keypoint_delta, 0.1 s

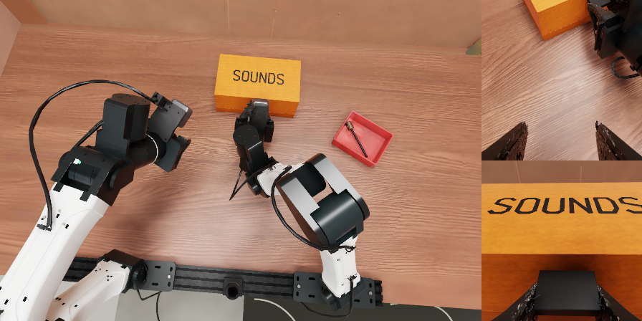R 47 739 399, 9 25 96, 100 1 -10, 36. L -132 595 251, 35 77 53, 83 0 -55, 45. Camera 814, 1 95 32, 100 -1 0

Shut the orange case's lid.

R500509502505506498496506499 L500500500504500497497500502
